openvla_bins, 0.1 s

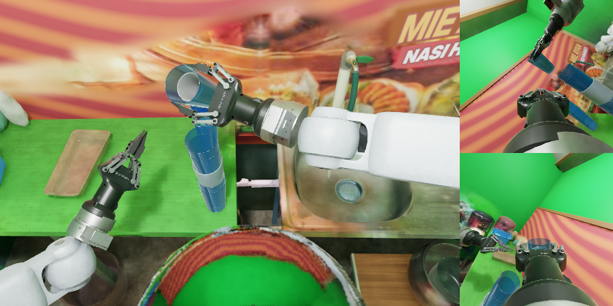R -94 -130 670, -86 -38 35, 37 -92 -11, 72. L -187 -39 768, 45 -87 22, 69 49 54, 5. Camera 936, -6 -58 -82

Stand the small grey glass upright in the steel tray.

128 128 128 133 131 126 137 128 127 123 134 125 128 9
